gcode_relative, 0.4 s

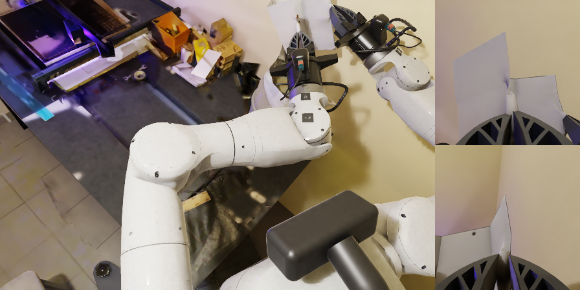R 523 -470 497, 96 23 14, 22 -97 11, 9. L 469 -319 497, 90 -43 11, -42 -74 52, 9. Camera 68 182 940, 38 -35 -86, -43 -89 17

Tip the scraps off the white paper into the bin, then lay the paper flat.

T1 G91 G1 X-12.6 Y-4.2 Z-8.0 A1.8 B-3.6 C0.2 S0.0
T2 G91 G1 X-12.5 Y-5.6 Z-6.9 A1.3 B-4.0 C-0.7 S0.0
